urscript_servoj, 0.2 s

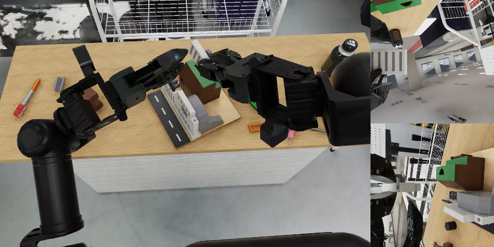R joints -70 -48 64 -122 72 -36 51, 531 -16 347, 74 44 -50, -51 86 1, 14. L joints -22 11 7 -91 116 67 25, 546 36 333, 50 -87 0, -22 -13 97, 60. Camera 136 55 827, 45 -2 -89, -5 -100 0
servoj([-1.2214, -0.8429, 1.1180, -2.1350, 1.2514, -0.6306, 0.8819]) # right
rq_move(218) # right
servoj([-0.3769, 0.1882, 0.1206, -1.5950, 2.0172, 1.1696, 0.4433]) # left
rq_move(93) # left

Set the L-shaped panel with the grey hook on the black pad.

servoj([-1.2609, -0.7517, 1.1405, -2.0469, 1.1888, -0.6661, 0.9457]) # right
rq_move(255) # right
servoj([-0.3344, 0.2554, 0.1413, -1.6591, 2.1466, 1.1622, 0.5565]) # left
rq_move(90) # left
